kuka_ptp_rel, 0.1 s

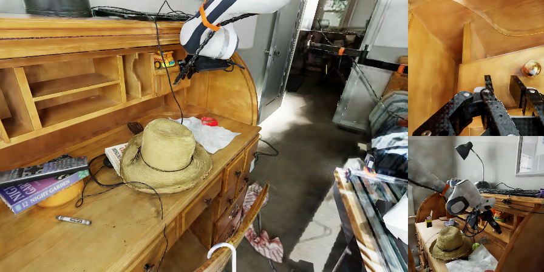R joints -4 42 -28 -89 36 166 -15, 734 -411 215, 50 -37 -79, 60 80 1, 24. Camera 385 461 439, 24 -84 -48, -95 -31 6

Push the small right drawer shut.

PTP_REL {A1 -0.04, A2 0.17, A3 -0.03, A4 0.29, A5 -0.04, A6 -0.14, A7 0.11}
